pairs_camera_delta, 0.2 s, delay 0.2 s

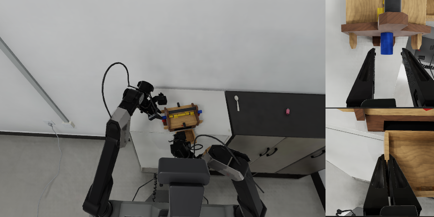R 79 164 978, -17 -42 89, 98 -16 11, 5. L -13 35 972, 57 38 72, 20 79 -58, 34. Camera 927, 0 -56 -83

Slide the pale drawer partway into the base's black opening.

R: position x=-3 y=-7 z=+10 rotation rx=+0.3 ry=-0.3 rz=+0.3 grip=-5 | L: position x=+0 y=+0 z=+0 rotation rx=+0.0 ry=-0.1 rz=+0.0 grip=+1
